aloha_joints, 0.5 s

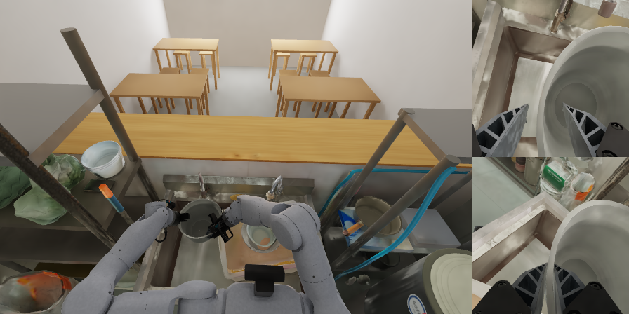R joints 53 -111 -59 -94 107 -32 32, 297 222 503, -19 66 -73, 76 57 31, 4. L joints 66 23 -61 -118 -146 46 29, 366 361 508, 40 -11 -91, 13 -97 18, 40. Camera -112 74 1457, 70 3 -71, 4 -100 0
[1.156, 0.407, -1.064, -2.059, -2.548, 0.807, 0.511, 0.48, 0.924, -1.932, -1.031, -1.638, 1.861, -0.567, 0.557, 0.05]

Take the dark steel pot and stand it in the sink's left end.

[1.157, 0.405, -1.067, -2.056, -2.547, 0.809, 0.513, 0.00, 0.923, -1.932, -1.032, -1.638, 1.862, -0.567, 0.557, 0.00]
